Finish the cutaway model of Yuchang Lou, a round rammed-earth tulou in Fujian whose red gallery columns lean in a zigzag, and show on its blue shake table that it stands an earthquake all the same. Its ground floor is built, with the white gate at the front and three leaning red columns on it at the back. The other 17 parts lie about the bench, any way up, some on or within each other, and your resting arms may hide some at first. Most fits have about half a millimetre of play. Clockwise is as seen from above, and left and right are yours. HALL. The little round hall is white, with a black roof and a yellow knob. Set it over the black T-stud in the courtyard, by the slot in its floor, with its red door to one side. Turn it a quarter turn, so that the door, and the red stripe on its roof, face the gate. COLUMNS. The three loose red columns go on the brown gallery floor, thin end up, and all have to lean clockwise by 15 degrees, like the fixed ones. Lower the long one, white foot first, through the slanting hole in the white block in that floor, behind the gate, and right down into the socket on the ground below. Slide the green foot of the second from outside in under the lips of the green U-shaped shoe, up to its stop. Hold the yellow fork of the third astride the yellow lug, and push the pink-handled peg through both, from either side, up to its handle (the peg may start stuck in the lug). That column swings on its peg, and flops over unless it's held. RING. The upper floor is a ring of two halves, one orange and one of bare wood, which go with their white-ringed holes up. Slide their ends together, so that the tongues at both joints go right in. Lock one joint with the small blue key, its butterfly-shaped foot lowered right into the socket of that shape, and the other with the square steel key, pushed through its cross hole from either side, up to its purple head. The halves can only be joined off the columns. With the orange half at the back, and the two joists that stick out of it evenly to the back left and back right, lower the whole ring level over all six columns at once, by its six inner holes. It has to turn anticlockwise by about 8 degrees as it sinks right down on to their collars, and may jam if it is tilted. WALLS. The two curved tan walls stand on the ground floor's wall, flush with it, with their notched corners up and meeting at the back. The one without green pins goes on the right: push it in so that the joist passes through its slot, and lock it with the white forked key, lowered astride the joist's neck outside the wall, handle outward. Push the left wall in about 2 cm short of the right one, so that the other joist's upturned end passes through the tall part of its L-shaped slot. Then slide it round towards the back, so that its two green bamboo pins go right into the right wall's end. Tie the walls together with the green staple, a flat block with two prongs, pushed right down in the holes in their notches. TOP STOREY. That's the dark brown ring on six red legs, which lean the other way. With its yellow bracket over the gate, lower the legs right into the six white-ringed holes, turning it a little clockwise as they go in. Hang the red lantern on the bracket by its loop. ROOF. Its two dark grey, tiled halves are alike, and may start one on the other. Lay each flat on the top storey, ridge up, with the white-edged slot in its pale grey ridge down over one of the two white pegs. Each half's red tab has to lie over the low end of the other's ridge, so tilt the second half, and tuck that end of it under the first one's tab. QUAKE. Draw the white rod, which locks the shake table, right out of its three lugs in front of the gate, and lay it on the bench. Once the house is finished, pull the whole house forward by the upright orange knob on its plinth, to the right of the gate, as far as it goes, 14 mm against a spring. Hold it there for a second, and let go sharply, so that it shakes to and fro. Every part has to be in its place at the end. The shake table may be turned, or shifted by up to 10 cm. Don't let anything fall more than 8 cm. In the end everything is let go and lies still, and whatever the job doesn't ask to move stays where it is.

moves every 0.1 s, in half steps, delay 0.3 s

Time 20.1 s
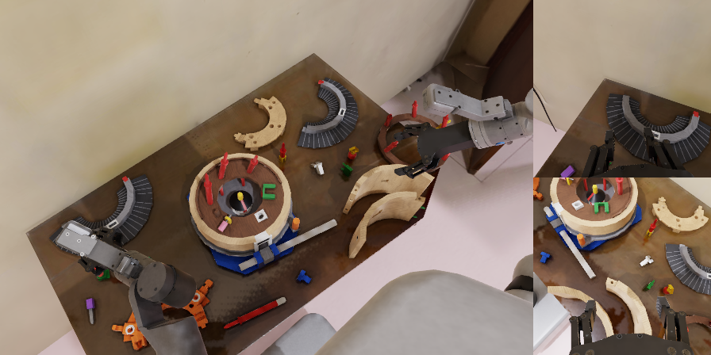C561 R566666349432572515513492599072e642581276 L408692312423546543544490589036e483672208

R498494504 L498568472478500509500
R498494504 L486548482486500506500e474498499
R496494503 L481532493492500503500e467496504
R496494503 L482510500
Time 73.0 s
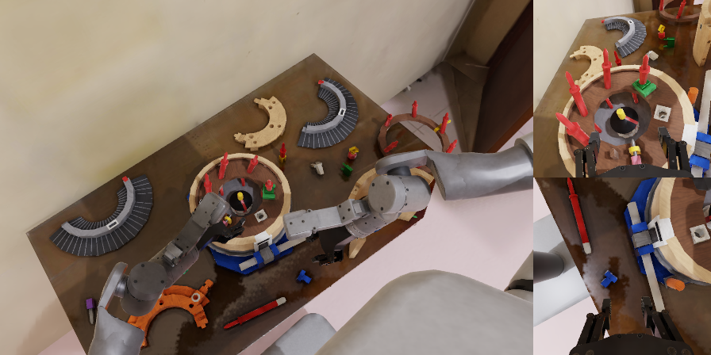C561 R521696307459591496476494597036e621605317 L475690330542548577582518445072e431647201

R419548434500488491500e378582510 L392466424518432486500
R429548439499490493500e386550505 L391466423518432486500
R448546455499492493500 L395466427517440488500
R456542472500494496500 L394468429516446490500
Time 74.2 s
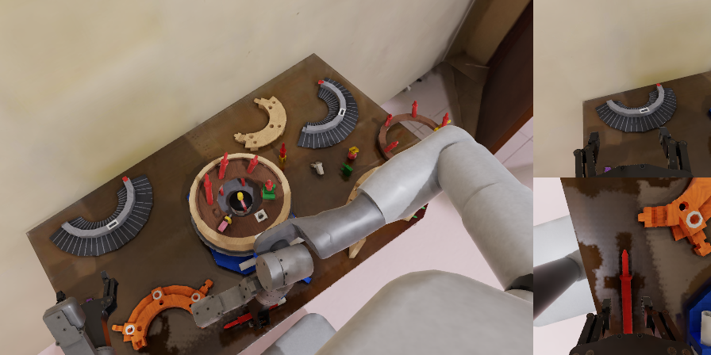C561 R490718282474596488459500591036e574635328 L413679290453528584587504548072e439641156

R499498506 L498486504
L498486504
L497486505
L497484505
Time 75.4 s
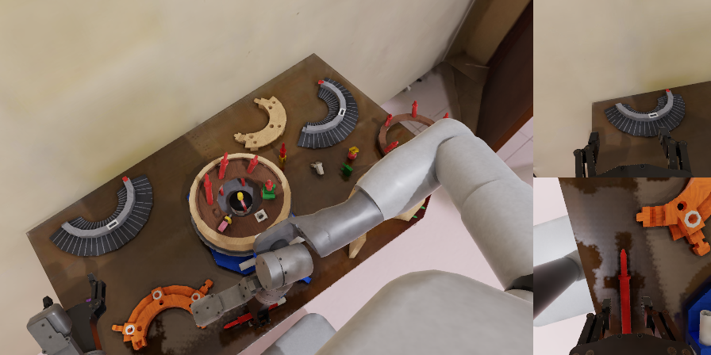C561 R490718282474596488459500591036e572633329 L410677288450526582586502552072e439640155

R493526497
R490538497503500499482
R491542496503500499482e470498499
R496536494501500498489e470492503
R496526503
R498514504
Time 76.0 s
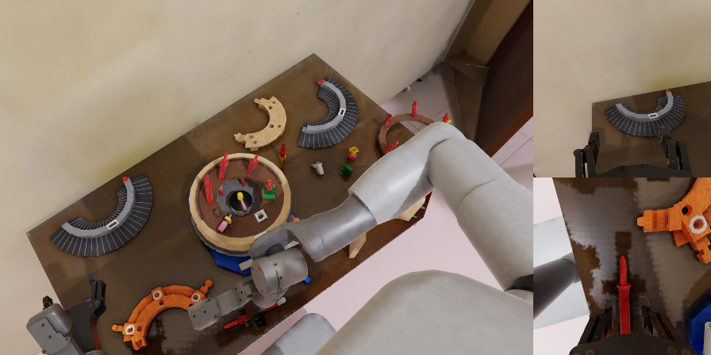C561 R488723281474596489459500591026e569634329 L410677288450526582586502552072e439640155

R499506502
R500502500500500500481
R500502500500500500481
R499502502500500500489
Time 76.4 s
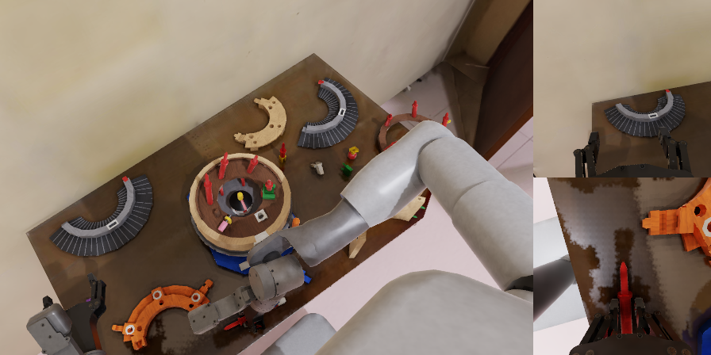C561 R487727281475596489459499591019e566633329 L410677288450526582586502552072e439640155

R499502502500500500489
R500502500500500500489
R500490500
R499478502
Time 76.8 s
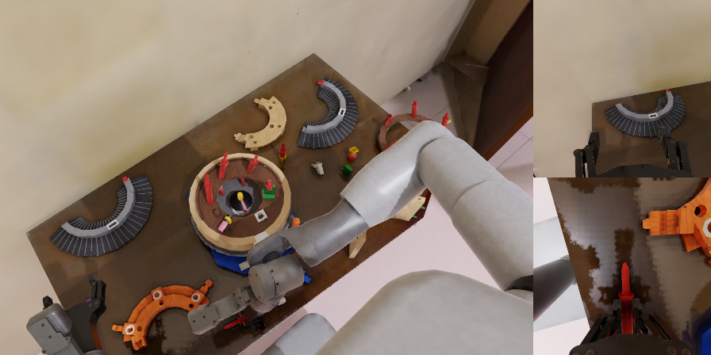C561 R487727280475596489459499591013e566633329 L410677288450526582586502552072e439640155

R500468500e496474513
R497464501e493468514
R498476504
R499490502
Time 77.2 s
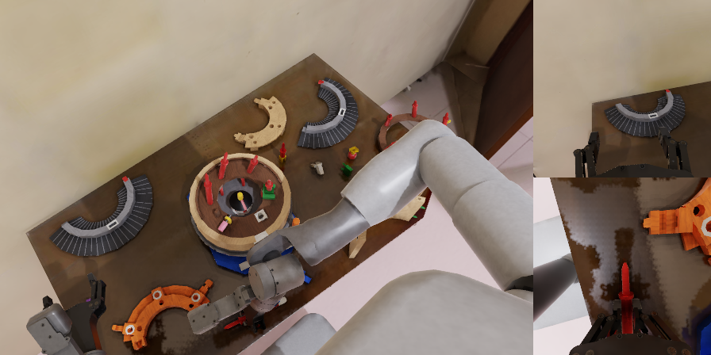C561 R487725280475596489459500591013e566632329 L410677288450526582586502552072e439640155

hold
hold
hold
R498480499499500502490
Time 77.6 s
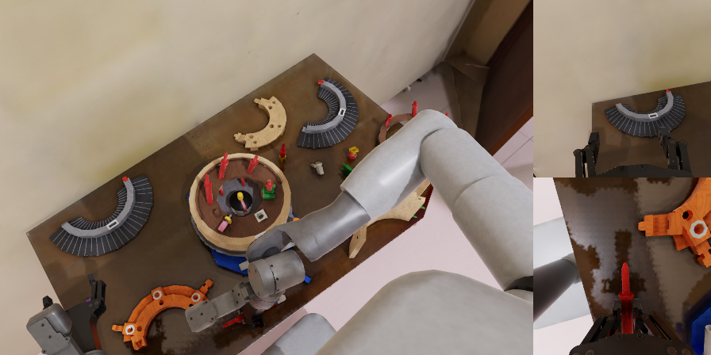C561 R487721281475596489459499591013e565629331 L410677288450526582586502552072e439640155

R493460501
R473434509501506512490
R456416512503510521490
R440398522502516532490e524468514
R427388531502520541490e527470513
R422386556507526550490
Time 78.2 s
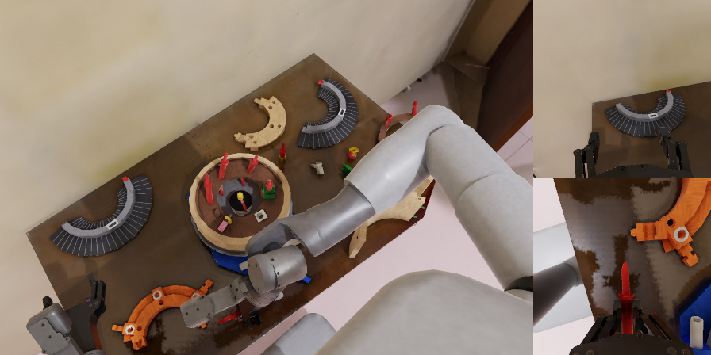C561 R484712282470595491461497592013e567627332 L410677288450526582586502552072e439640155

R425392564507530554490
R446412576510532554490
R462430584512532554490
R487450591512532554490e573532477
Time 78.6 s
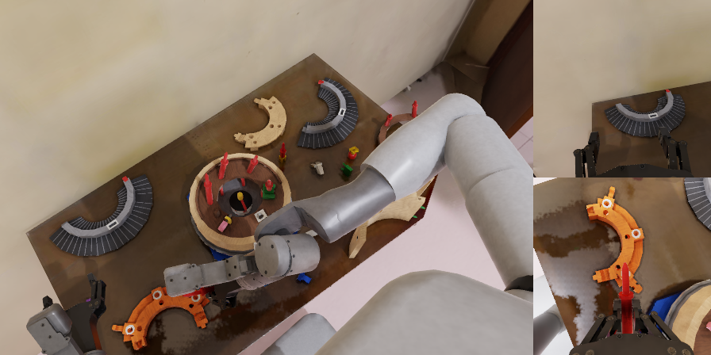C561 R469690290441580502481484597013e574623333 L410677288450526582586502552072e439640155

R508462595512534554490e574536471
R539478590512532553490
R558486586517530553490
R582500569515526547490
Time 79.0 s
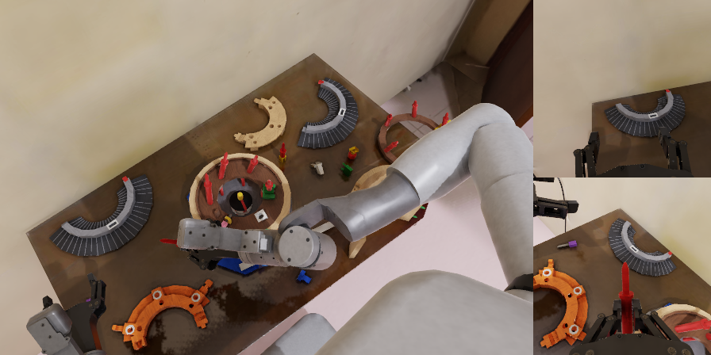C561 R461674309415547525513473595013e586626331 L410677288450526582586502552072e439640155

R593504551514522545490
R590516534512514535490e550526462
R580528519509508527490e541528462
R562544514505508518490
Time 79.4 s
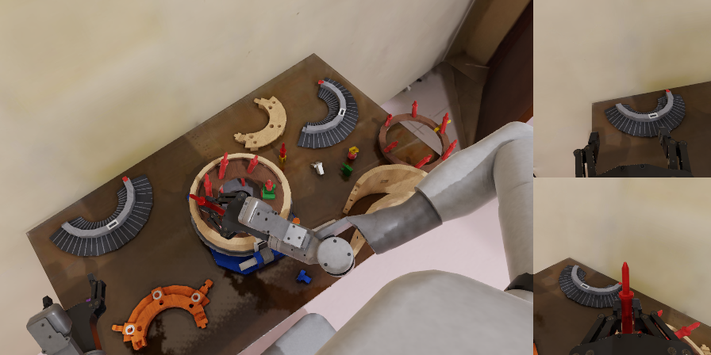C561 R473666325411506546543473586013e598631325 L410677288450526582586502552072e439640155

R542560509501504507490
R522552504
R513544504
R506524501e505516485
